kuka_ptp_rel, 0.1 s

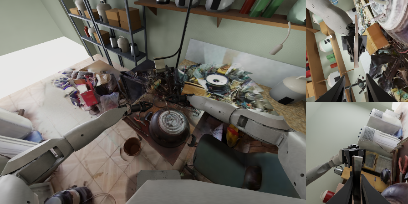R joints -56 -34 87 57 -101 -36 70, 628 -43 242, -8 99 9, 33 11 -94, 12. L joints 33 50 -63 -88 -71 -27 -31, 568 75 243, 27 -96 -9, 32 18 -93, 32. Torso joints -128. Base. Head 0 54. Camera 159 62 837, 59 0 -80, 0 -100 -1

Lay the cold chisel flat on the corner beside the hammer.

R: PTP_REL {A1 0.35, A2 0.72, A3 -0.19, A4 -0.41, A5 -0.42, A6 0.17, A7 0.51}
R: GRIP(0.0)
L: PTP_REL {A1 0.18, A2 -0.71, A3 -0.13, A4 0.53, A5 -0.33, A6 0.02, A7 -0.16}
L: GRIP(33.4)
